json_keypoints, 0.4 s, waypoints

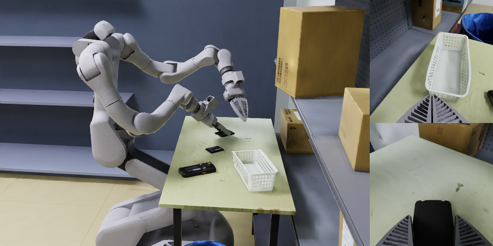R 524 225 45, 56 49 -66, 65 -76 -2, 64. L 616 33 186, 33 -66 -67, -89 -45 1, 0. Camera 537 -1764 813, -10 93 -34, 99 11 0
{"right": {"points": [456.1, 165.7, 125.1, 496.5, 256.6, 46.1, 550.6, 192.9, 44.7]}, "left": {"points": [577.2, 112.7, 267.1, 607.5, 28.8, 186.3, 625.4, 37.8, 186.2]}}

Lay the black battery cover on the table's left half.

{"right": {"points": [489.6, 213.8, 108.6, 535.9, 300.1, 30.2, 582.6, 244.5, 30.2]}, "left": {"points": [577.1, 112.8, 266.5, 607.7, 28.9, 185.7, 625.5, 37.9, 185.6]}}
